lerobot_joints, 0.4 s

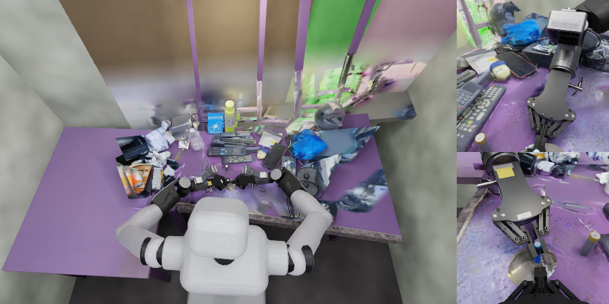R joints 46 32 -78 -55 40 -16 51, 445 -16 12, 4 88 -48, 100 -4 1, 0. L joints -23 39 55 -84 -31 5 -28, 440 14 35, 36 -81 -46, -91 -40 -1, 9. Camera -127 -18 1342, 50 3 -87, 5 -100 0
{"right_j1.pos": 45.9, "right_j2.pos": 31.9, "right_j3.pos": -78.0, "right_j4.pos": -54.6, "right_j5.pos": 39.6, "right_j6.pos": -16.2, "right_j7.pos": 51.0, "right_grip.pos": 0, "left_j1.pos": -23.5, "left_j2.pos": 39.4, "left_j3.pos": 55.5, "left_j4.pos": -84.2, "left_j5.pos": -30.7, "left_j6.pos": 4.6, "left_j7.pos": -28.2, "left_grip.pos": 13}

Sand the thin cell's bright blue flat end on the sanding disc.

{"right_j1.pos": 45.7, "right_j2.pos": 31.7, "right_j3.pos": -78.3, "right_j4.pos": -54.3, "right_j5.pos": 39.4, "right_j6.pos": -16.0, "right_j7.pos": 51.0, "right_grip.pos": 0, "left_j1.pos": -20.2, "left_j2.pos": 41.1, "left_j3.pos": 56.3, "left_j4.pos": -89.2, "left_j5.pos": -30.1, "left_j6.pos": 5.8, "left_j7.pos": -25.1, "left_grip.pos": 0}
